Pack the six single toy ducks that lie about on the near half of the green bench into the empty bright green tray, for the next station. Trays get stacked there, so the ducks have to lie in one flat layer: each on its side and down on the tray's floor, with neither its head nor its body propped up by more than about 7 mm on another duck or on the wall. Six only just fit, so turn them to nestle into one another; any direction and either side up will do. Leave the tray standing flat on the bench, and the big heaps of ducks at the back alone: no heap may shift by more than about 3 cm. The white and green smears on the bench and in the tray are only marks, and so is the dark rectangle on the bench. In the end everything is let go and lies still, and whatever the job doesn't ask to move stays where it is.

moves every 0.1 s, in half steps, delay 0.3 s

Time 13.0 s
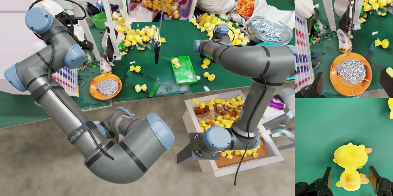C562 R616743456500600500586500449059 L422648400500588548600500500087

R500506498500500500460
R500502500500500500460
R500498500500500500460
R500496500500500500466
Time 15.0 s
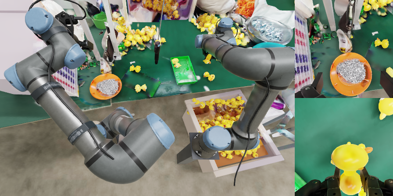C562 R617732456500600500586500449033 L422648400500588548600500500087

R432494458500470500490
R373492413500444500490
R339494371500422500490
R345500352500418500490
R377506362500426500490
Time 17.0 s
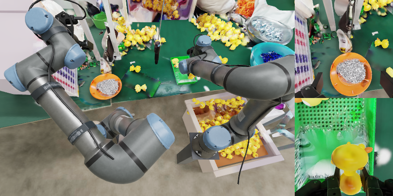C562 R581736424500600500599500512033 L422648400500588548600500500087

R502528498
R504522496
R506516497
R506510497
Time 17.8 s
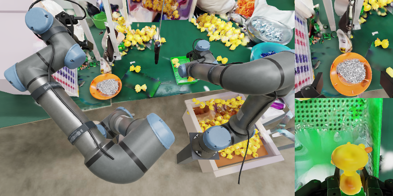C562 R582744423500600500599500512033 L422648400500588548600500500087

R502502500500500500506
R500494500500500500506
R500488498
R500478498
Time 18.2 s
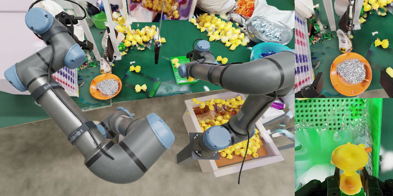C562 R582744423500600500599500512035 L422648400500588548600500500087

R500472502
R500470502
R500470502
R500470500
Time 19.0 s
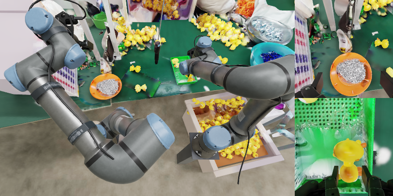C562 R582737423500600500599500512039 L422648400500588548600500500087

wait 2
R502500500500498500500
R512500503500492500500
R527500507500484500500
R543500513500476500500
R555502514500468500500
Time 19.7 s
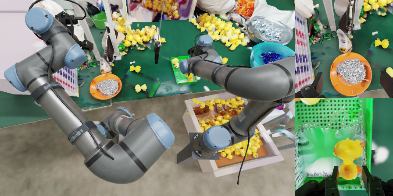C562 R582735423500600500599500513039 L422648400500588548600500500087

R563502515500464500500
R571502514500460500500
R575502514500458500500
R577502513498456500500
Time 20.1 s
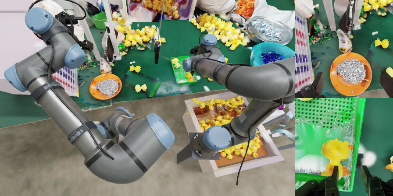C562 R590735425500600500596500528039 L422648400500588548600500500087

R575502510498458500500
R572502508500460500500
R566504505500464500500
R556504504500470500500
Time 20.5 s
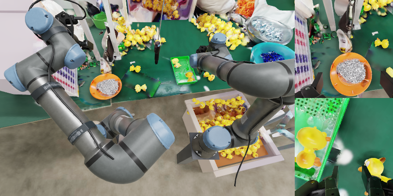C562 R604735428500600500585500553039 L422648400500588548600500500087

R542502503500478500500
R526502499500486500500
R512500499500494500500
hold
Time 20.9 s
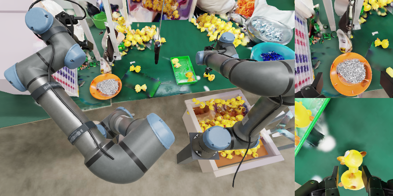C562 R615735429500600500572500570039 L422648400500588548600500500087

hold
hold
hold
R500508500500500500521
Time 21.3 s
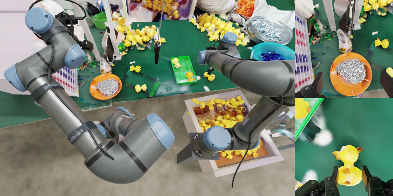C562 R617735429500600500569500573039 L422648400500588548600500500087

R500516498500500500521
R500524498500500500519
R500528496500500500506
R500530498
R500532498
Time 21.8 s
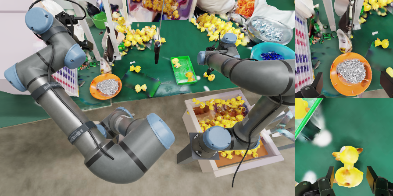C562 R617737429500600500569500573057 L422648400500588548600500500087

R500532500
R500532498
R500524498
R500518498
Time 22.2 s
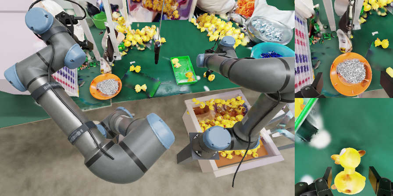C562 R618742429500600500569500573060 L422648400500588548600500500087

R500506500500502500460
R500502500500502500460
R500498498500500500460
R500496500500500500460
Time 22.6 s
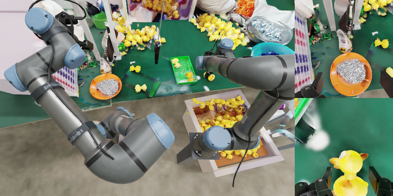C562 R618746429500600500569500572059 L422648400500588548600500500087

R500494500500500500466
R500492500500500500466
R500484500500500500466
R500478500
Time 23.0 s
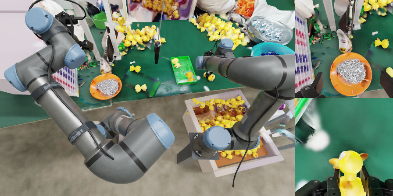C562 R618746428500600500569500572034 L422648400500588548600500500087

R500470502
R500470500
R500468502
R500468500
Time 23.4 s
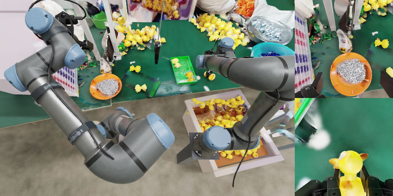C562 R618743428500600499569501572034 L422648400500588548600500500087

R500468502
R500468500
R500468500
R500468500
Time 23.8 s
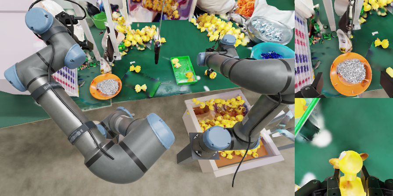C562 R618738428500600499569501572034 L422648400500588548600500500087

R500478502
R500490502
hold
hold
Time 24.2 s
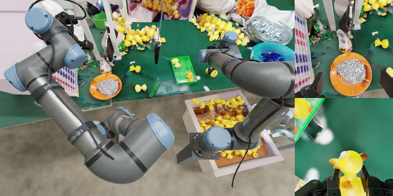C562 R618733428500600499569501572034 L422648400500588548600500500087

hold
R476498501500492500490
R413498502500476500490
R335498496500454500490
R281500482500438500490
R269500464502432500490
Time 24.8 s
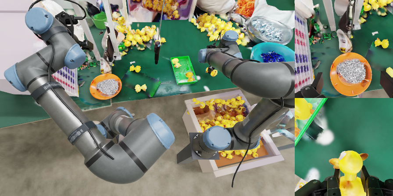C562 R615732429500600499568500574034 L422648400500588548600500500087

R298500455502440500490
R364500461500458500490
R438500479500480500490
R487500492
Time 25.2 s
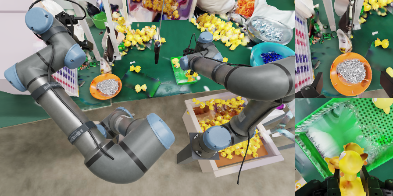C562 R578732425500600500537500593033 L422648400500588548600500500087

hold
hold
hold
hold
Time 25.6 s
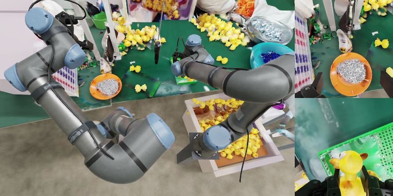C562 R566732421500600500524500597033 L422648400500588548600500500087

R498506502500504500490
R498512504500508500490
R496522504500510500490
R498526502500508500490
R498530500
R498532500
R500534500
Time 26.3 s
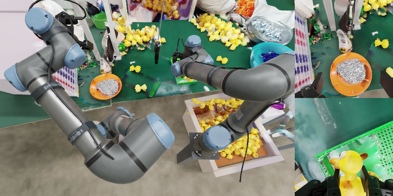C562 R565734422500600500528500596033 L422648400500588548600500500087

R500532500
R500530498498498500490
R500528496498496500490
R500522496500492500490
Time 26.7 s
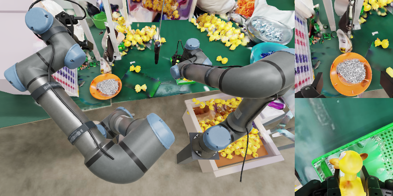C562 R565739422500600500529500596033 L422648400500588548600500500087

R503516494500490498490
R502510496500490498490
R500506496500494498490
R500504496
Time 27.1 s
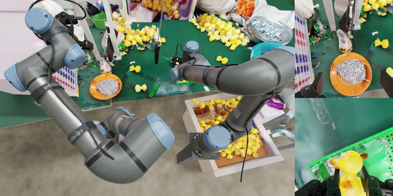C562 R565743421500600500526500596033 L422648400500588548600500500087

hold
R500500500500500500514
R500500502500500500506
R500492502500500500506
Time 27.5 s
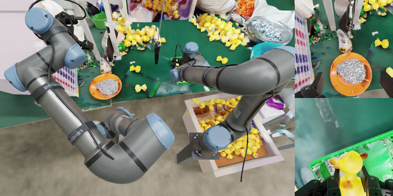C562 R566744421500600500523500597033 L422648400500588548600500500087

R500484502
R500476500
R500472500
R500470500
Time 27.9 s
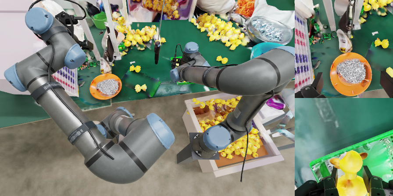C562 R566744421500600500523500597040 L422648400500588548600500500087

R500470502
R500472502
R500472502
R498482500
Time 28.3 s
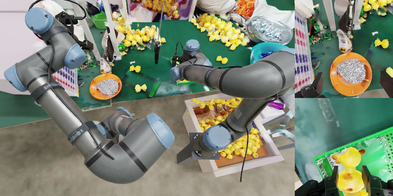C562 R566739421500600500523500597039 L422648400500588548600500500087

R498490502
hold
hold
hold
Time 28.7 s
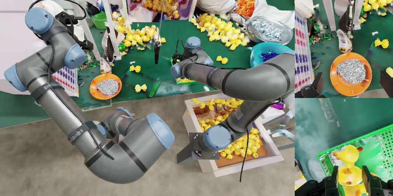C562 R566735421500600500523500597039 L422648400500588548600500500087

hold
R465496492500494500500
R386486471500480500500
R321476446500468500500
R333476443500470500500
R411486466500484500500
R475496491
